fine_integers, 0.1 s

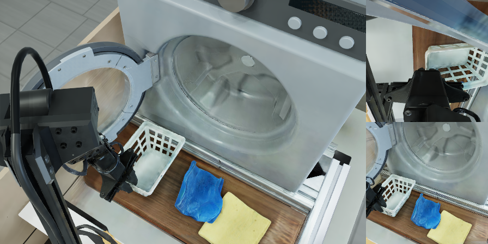R 185 95 71, 14 -16 -98, 99 5 14, 7. Camera -6 -139 715, 47 28 -84, 51 -86 0
18450,9521,7134,20322,21044,-234,689

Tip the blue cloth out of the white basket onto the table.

18391,10237,6643,20249,21108,-175,0
